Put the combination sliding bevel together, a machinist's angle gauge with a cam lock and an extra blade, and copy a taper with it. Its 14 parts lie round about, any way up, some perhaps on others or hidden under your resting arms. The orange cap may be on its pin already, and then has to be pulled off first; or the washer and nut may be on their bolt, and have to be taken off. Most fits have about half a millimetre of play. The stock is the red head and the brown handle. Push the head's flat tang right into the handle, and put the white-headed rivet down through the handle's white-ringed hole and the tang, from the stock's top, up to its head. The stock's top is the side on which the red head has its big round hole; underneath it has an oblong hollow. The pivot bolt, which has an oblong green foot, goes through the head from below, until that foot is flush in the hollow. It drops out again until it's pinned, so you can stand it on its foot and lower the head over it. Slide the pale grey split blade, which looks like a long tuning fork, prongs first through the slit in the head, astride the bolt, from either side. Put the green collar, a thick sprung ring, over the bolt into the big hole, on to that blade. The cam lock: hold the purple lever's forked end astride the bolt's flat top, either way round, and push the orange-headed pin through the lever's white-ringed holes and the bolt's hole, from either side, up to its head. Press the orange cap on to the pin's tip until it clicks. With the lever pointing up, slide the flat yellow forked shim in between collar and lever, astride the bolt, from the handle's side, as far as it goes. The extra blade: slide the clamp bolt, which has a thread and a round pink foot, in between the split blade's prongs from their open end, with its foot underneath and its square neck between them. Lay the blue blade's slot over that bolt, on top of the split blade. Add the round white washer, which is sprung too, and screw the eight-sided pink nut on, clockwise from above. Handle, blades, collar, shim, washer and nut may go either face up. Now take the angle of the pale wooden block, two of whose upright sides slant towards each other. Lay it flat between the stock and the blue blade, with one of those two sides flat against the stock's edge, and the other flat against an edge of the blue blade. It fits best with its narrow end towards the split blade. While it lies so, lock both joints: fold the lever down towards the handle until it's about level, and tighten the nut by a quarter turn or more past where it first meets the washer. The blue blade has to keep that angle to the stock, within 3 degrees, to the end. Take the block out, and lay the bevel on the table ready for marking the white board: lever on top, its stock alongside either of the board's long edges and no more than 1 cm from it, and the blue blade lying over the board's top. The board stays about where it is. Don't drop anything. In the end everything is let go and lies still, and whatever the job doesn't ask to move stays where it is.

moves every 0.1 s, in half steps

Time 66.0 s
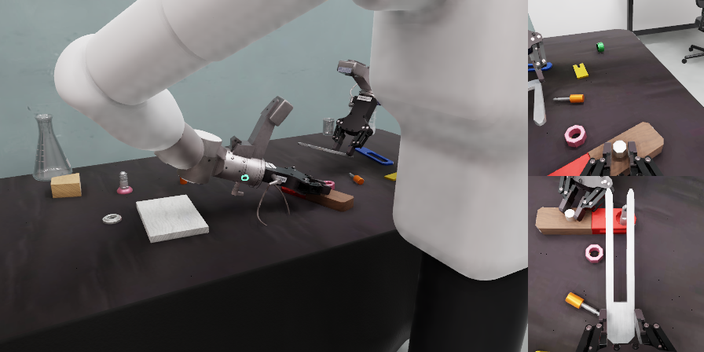C520 R547578509455577456429499570034e610493473 L535584468591533526527500404021e459518382

hold
L488484496
L477468494
L470456496
L473450499
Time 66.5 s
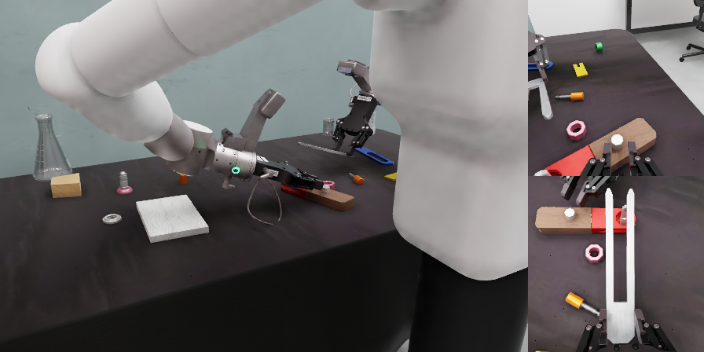C520 R547578509455577456429499570034e610493473 L530580465590535525527499404021e456515379

L486466502
L496482505
L502492504
L502492504
L501492506
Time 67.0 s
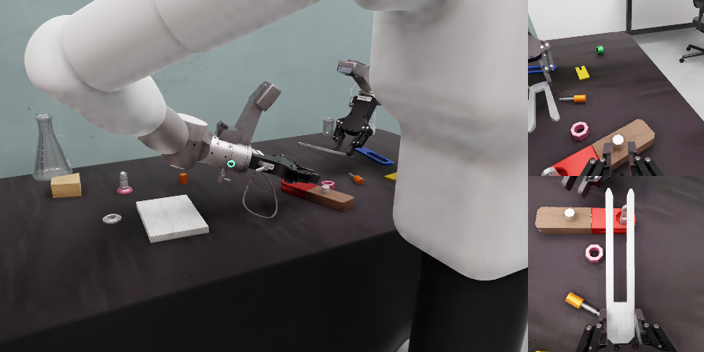C520 R547578509455577456429499570034e610493473 L529577465590535525527499404021e455513378

L502494504
L500496503
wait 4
R516470477502500494490
R529440454505500491490
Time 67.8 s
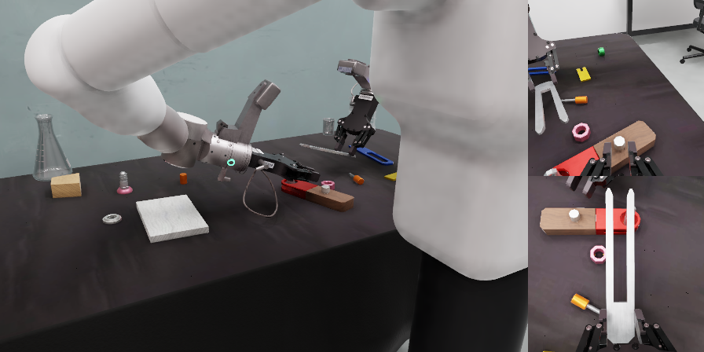C520 R548577507457579456429500571034e612489473 L529577466590534525527500404021e455513378

R539420451510500485490 L501504498505514517534
R541424461516500480490e589406479 L504506495509526533534
R520480501519498482490e543472491 L508498499512530540523
R489530540520500488490 L511496499510530539505
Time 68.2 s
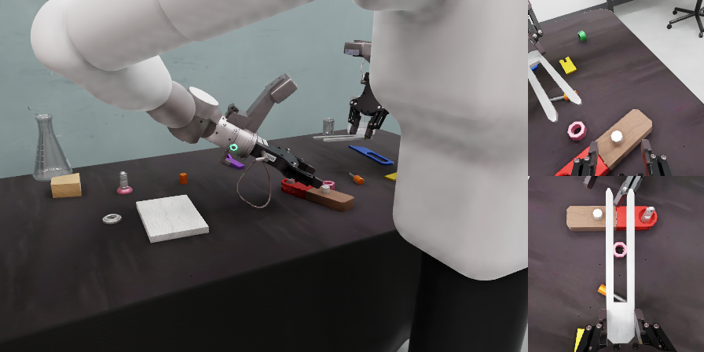C520 R555567503468589467429501571034e625473471 L530578465584553513510510401054e455507384

R485572552517500485490 L514496498510530539500
R481582549513498490490e449570513 L514496498512530540500
R480586551512498492490e451590510 L515496497512532540500
R475586547508500493490 L517496498510532539500
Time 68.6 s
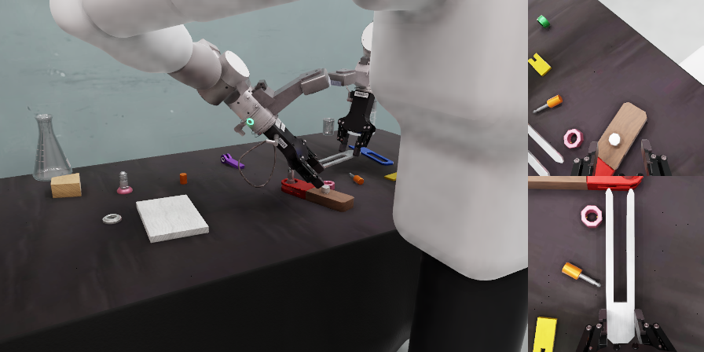C520 R552580514475594477429499570034e616483473 L531578465569572503487516402054e458499391

R483556522 L517498498509530540500
R493524502 L515498497510530542500
R498504499 L517496495512532540500
Re510510500 L515496497512532540500
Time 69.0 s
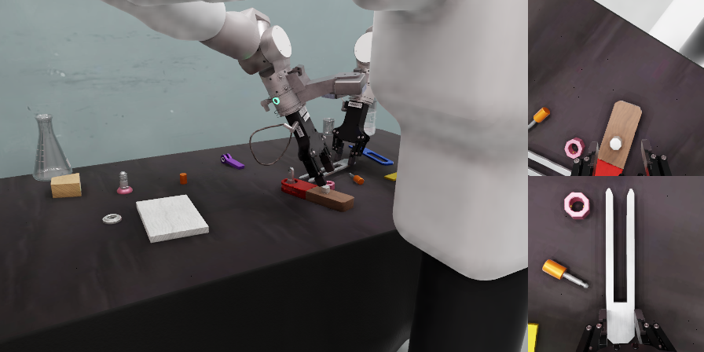C520 R550587517477595478428499570034e610490473 L534578464541591496459515410054e465488401

Re512510502 L512498497510530542500
R498504496 L512500497509530540500
R503504500 L512500497509532540500
L510498497510532542500
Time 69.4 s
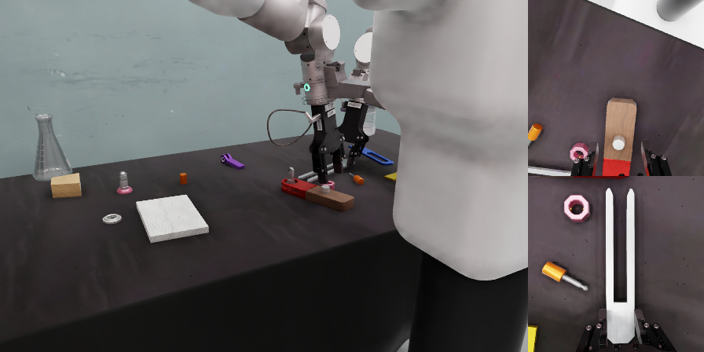C520 R549587517477595477428499570034e610491473 L536578464512599497437505422054e475481409

L508516496508522529500
L505536497505514519500
L500530497503506510500
L502512497
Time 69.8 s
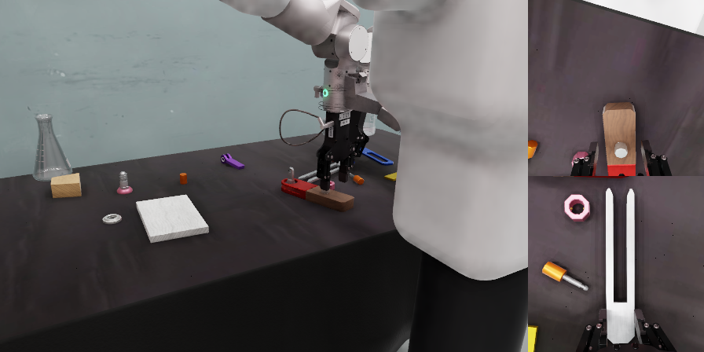C520 R549587517477595477428499570034e610491473 L537582464500600500430500428054e482479412

hold
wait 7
L498514499
L498524499
L498526499
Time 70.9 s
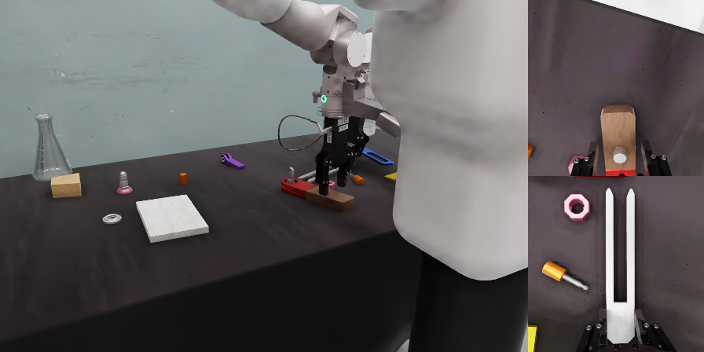C520 R550587517477595478428499570034e610491473 L537585464500600501431500428054e482481412

L500518500
L501514498
L503514500
L503514500
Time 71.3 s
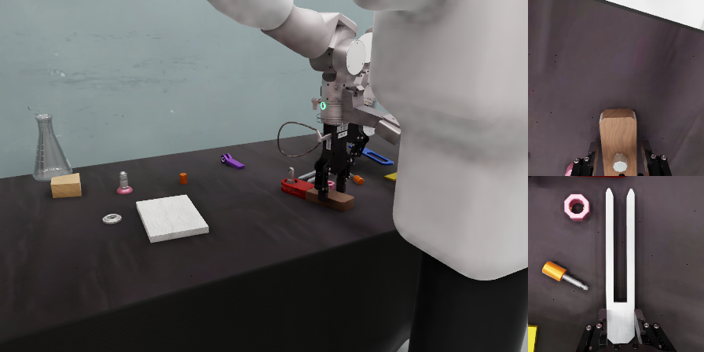C520 R550587517477595478428499570034e610491473 L536588464500600501431500428054e483483413

L501514498
L501516498
L501510498
L502504497
